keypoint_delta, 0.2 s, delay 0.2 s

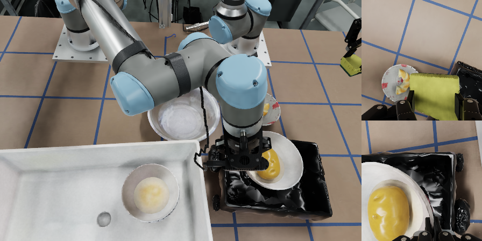R 197 565 223, 28 96 -3, -96 29 7, 6. L 484 431 439, 0 100 0, 36 0 -93, 47. Camera 798, 5 86 50, 100 -6 0

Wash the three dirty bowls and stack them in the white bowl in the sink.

R553512522495501500507497499 L500500500486500537514500462
